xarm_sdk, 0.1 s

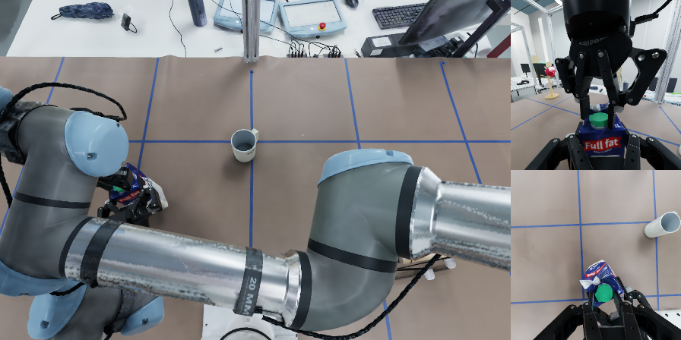R 359 308 246, -2 -2 -100, -4 -100 2, 44. L 368 305 210, 89 37 -26, 39 -92 0, 72. Camera 192 -13 795, 35 -1 -94, -1 -100 1
right.set_servo_cartesian([359.1, 308.4, 245.8, 178.7, 0.9, -2.5])
right.set_gripper_position(422)
left.set_servo_cartesian([367.6, 304.9, 209.6, 179.1, -74.9, 23.7])
left.set_gripper_position(697)

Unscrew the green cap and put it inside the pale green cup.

right.set_servo_cartesian([359.1, 308.1, 244.5, 178.6, 1.0, -2.5])
right.set_gripper_position(212)
left.set_servo_cartesian([367.7, 304.9, 209.7, 179.1, -74.9, 23.7])
left.set_gripper_position(693)
